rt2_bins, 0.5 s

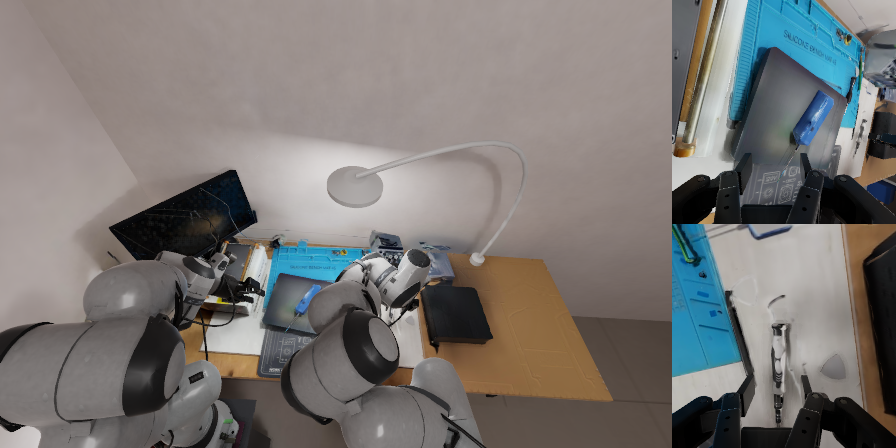R 385 -284 57, 0 1 -100, -20 -98 -1, 51. L 366 215 146, 15 -60 -79, 19 -76 62, 54. Camera -84 -49 1086, 65 0 -76, 4 -100 3

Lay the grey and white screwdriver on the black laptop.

0 128 128 111 127 127 125 107 128 128 128 128 128 128 98
